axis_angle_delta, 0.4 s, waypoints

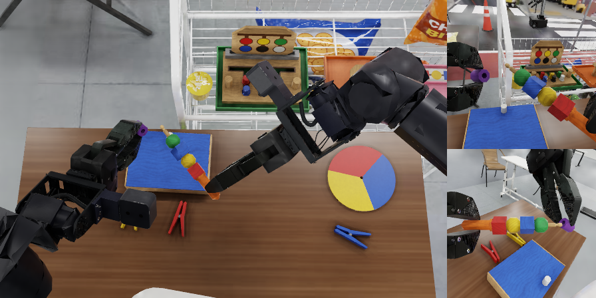R 366 3 185, -29 74 -61, 53 -41 -74, 16. L 467 137 192, 72 -35 -60, -61 8 -79, 20. Camera 148 -12 1070, 31 0 -95, -2 -100 0

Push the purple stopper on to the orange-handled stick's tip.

right position: 0.0 0.0 -0.1; rotation: 0.17 0.97 -0.17 0.1; gripper: 0.0
left position: 1.0 -0.5 1.0; rotation: 0.62 -0.78 -0.11 17.0; gripper: 0.0
